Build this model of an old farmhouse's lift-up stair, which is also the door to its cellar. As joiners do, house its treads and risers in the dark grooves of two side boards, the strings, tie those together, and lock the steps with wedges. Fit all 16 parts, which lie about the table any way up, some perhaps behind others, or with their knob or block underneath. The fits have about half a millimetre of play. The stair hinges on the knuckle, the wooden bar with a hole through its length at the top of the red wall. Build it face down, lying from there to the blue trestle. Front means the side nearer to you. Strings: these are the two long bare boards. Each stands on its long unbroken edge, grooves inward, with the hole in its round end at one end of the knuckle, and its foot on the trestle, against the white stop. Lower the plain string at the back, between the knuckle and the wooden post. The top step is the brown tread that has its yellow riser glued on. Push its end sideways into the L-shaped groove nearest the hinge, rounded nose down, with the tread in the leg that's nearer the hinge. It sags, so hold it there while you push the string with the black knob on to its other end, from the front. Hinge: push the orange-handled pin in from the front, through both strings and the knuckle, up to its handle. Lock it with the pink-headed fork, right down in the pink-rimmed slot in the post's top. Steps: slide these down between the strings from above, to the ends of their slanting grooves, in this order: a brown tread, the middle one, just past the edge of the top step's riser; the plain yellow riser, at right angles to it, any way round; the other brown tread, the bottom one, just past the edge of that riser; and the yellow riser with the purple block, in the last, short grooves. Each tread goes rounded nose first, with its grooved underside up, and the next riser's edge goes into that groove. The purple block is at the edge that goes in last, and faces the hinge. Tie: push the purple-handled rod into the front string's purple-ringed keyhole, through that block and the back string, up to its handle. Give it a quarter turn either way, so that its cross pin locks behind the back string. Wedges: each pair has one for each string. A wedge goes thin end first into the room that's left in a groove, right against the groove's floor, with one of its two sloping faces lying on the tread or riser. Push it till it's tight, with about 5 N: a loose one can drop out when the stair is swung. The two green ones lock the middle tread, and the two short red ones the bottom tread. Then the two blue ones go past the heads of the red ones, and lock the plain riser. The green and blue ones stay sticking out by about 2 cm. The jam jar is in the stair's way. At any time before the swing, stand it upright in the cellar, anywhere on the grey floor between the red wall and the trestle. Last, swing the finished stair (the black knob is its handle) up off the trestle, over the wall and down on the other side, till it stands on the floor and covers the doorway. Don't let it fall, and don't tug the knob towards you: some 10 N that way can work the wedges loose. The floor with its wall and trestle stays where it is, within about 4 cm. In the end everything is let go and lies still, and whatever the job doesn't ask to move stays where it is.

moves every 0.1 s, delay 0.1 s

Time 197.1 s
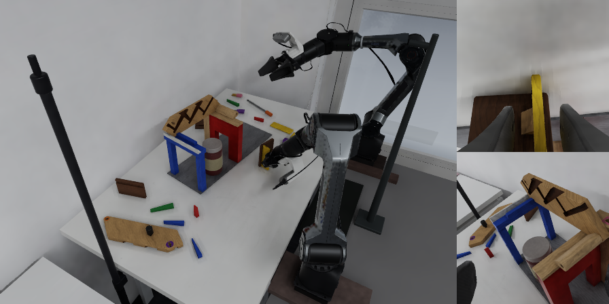C539 R530619486414535463472527592088 L531688464459580544426499432030

L497498503
L498497502
L498497502
L498497502
L498497502
L497497502
L497497502
L498497501
L498498501
L499498501
L499498501
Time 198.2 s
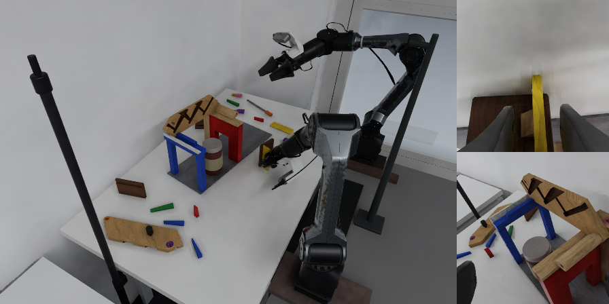C539 R530619486414535463472527592088 L531688465459580544426499432030

L499498501
L499498501
L498498501
L498498501
L499498501
L499498501
L499498501
L499498501501500500471
L499498501501500500471
L499498501501500500485
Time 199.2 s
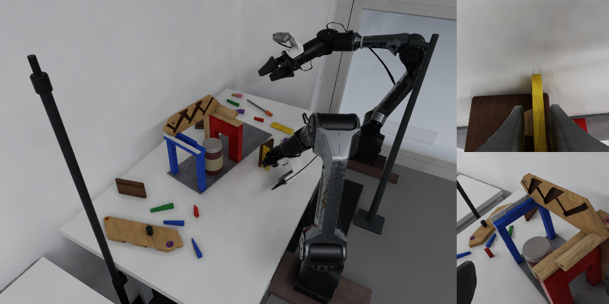C539 R530619486414535463472527592088 L531688465459580544427500432011

L499499500500500500494
L499499500500500500494
L499498500500500500494
L500491500
L500483500
L499477500
